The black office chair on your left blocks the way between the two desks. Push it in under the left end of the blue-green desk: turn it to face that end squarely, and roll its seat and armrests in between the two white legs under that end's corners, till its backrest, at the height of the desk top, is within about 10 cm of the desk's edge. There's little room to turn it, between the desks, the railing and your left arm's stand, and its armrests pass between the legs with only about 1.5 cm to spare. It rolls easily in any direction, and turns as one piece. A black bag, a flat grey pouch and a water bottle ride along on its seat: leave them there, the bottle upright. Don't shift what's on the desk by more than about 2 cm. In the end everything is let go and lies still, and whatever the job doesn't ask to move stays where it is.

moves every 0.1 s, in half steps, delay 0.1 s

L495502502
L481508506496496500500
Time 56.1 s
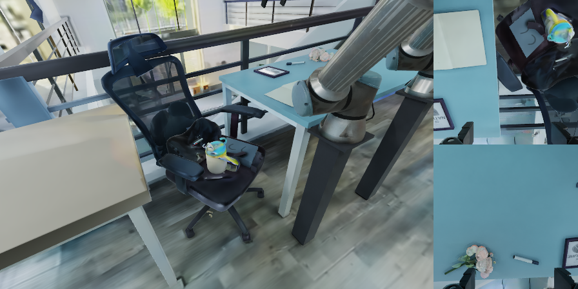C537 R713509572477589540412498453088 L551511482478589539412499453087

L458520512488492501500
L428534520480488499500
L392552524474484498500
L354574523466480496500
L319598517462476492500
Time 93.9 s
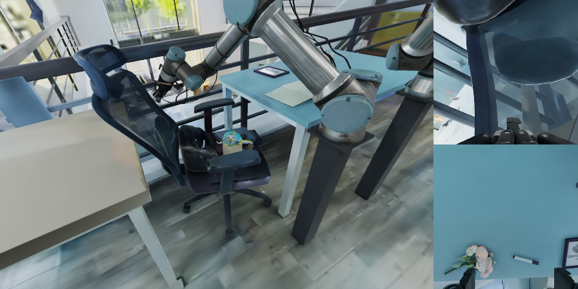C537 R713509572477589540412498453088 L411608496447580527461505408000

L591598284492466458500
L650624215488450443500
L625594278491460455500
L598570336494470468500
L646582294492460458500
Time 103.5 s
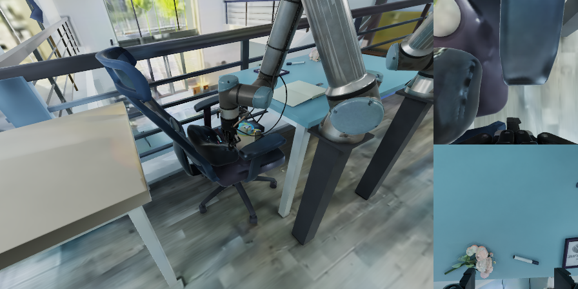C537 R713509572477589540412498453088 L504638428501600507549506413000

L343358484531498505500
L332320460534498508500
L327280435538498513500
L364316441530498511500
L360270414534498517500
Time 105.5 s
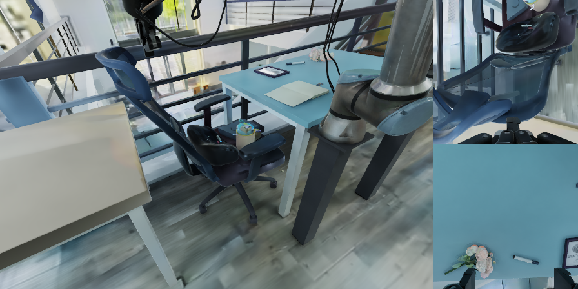C537 R713509572477589540412498453088 L454524385471579553539561431000

L501486494
L502494496
hold
hold
L479500505502500501500
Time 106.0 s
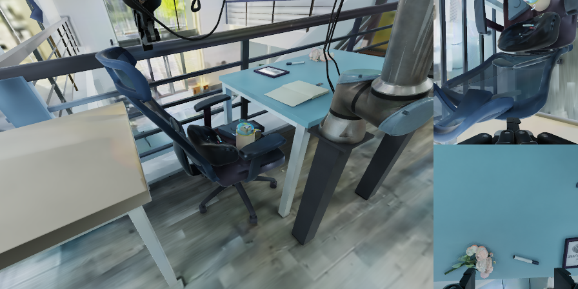C537 R713509572477589540412498453088 L455521384470579554538561431000

L428500524504498504500
L353506552510498507500
L274516588514496512500
L303516580513498509500
L263532611517498511500
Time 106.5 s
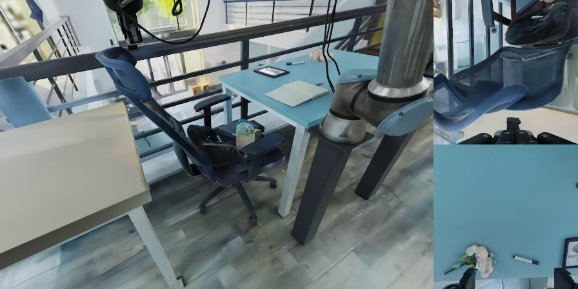C537 R713509572477589540412498453088 L440521389468576556537565433000

L242550644521500513500
L290546623517500511500
L281562650520500510500
L296576662521502508500
L344564632517502506500
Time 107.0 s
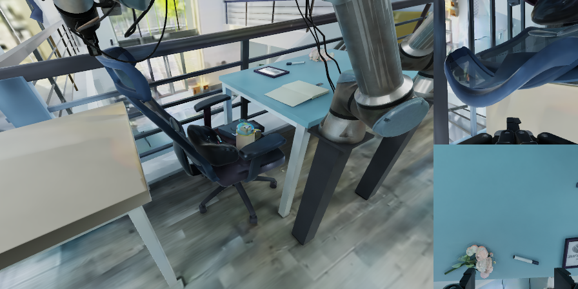C537 R713509572477589540412498453088 L406526407463569563533573440000

L363568630517502506500
L398556605513502504500
L430542577510502503500
L457528550505502503500
L477518529
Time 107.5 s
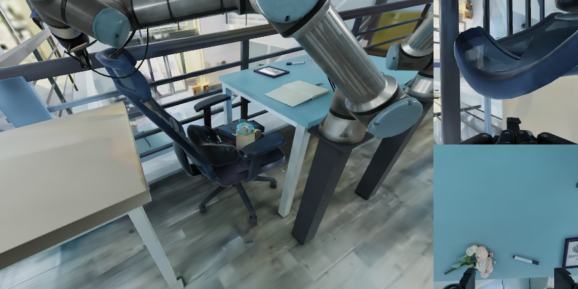C537 R713509572477589540412498453088 L386535424462562568530578445000

L488512514
L496508509
L497506505
L498506504
L499504502
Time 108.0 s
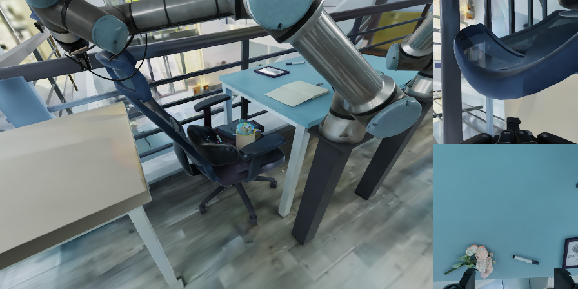C537 R713509572477589540412498453088 L384536426462562569529579446000

hold
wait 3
L500506509
L499514520
L499520529
L498526535
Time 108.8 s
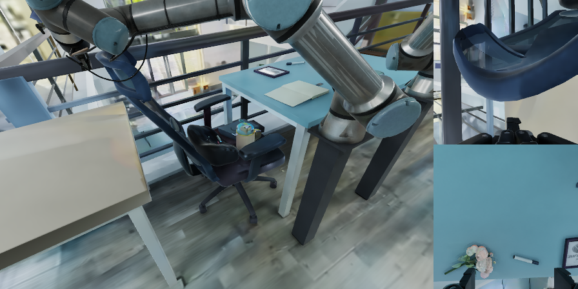C537 R713509572477589540412498453088 L384537428462561569529579446000

L499522529
L505520530
L514518530
L519514525
L522504522
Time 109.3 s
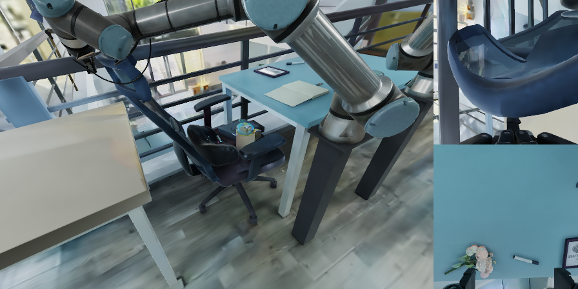C537 R713509572477589540412498453088 L384541432462562569530579446000

L526500520
L530498520
L534498522
L540496527
L542496528
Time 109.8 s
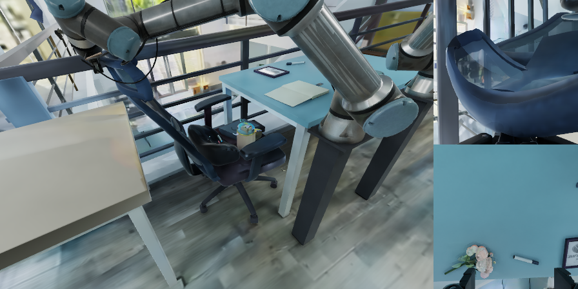C537 R713509572477589540412498453088 L388542435462562569530579446000

L545496527
L545496527
L536496522
L536496522
L536496522
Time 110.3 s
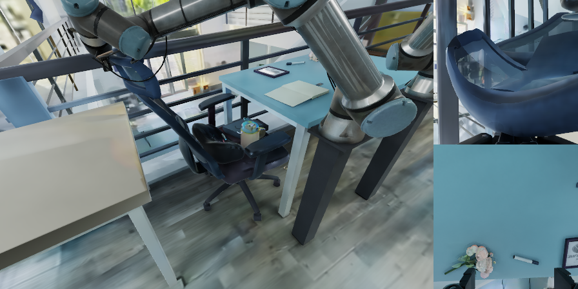C537 R713509572477589540412498453088 L394541439462562569530579446000

L539496524
L543496526
L545496527
L545498527
L545498527
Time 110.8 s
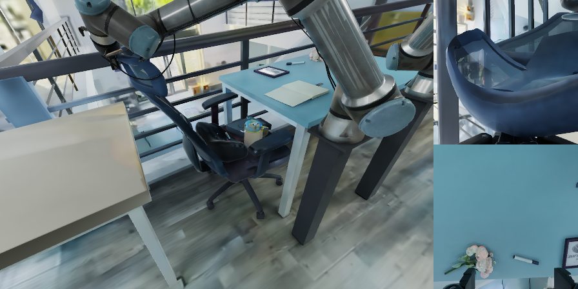C537 R713509572477589540412498453088 L400541442462562569530579446000

L539498524
L539496524
L541496525
L543496526
L545496527
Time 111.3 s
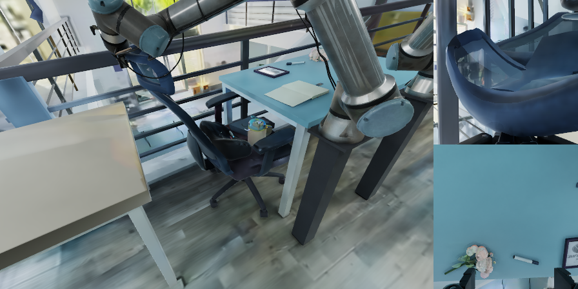C537 R713509572477589540412498453088 L406541446462562569530579446000

L545496527
L545496527
L546498525
L540498522
L542498523
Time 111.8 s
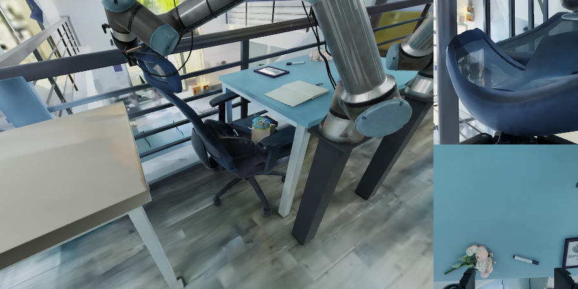C537 R713509572477589540412498453088 L412541450462562569530579446000

L542498523
L544498524
L544498524
L546496525
L546496525
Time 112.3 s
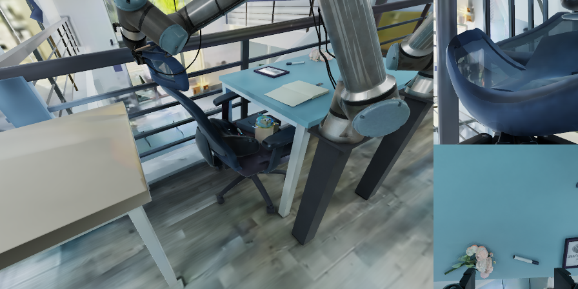C537 R713509572477589540412498453088 L418541453462562569530579446000

L546496525
L541496525
L542498523
L542498523
L542498523
